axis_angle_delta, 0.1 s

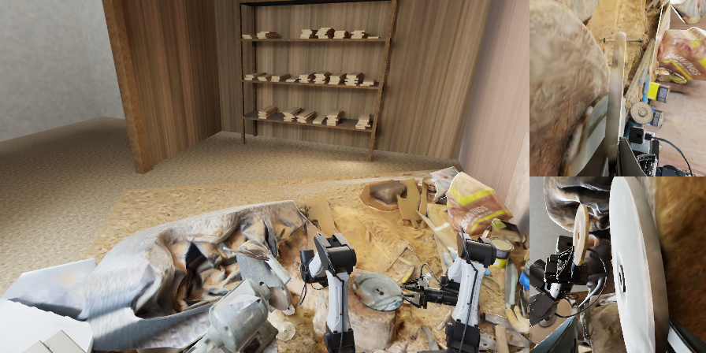R 303 -160 37, 42 89 -17, -8 -15 -99, 54. L 379 113 84, 52 -78 -36, 21 -29 93, 6. Camera -621 455 998, 91 -3 -41, -3 -100 0

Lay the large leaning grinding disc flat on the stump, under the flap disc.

right position: 0.3 -4.0 -3.0; rotation: -0.70 0.53 -0.49 11.4; gripper: 5.9
left position: -1.7 -4.1 0.2; rotation: 0.02 -0.14 -0.99 6.7; gripper: 0.0
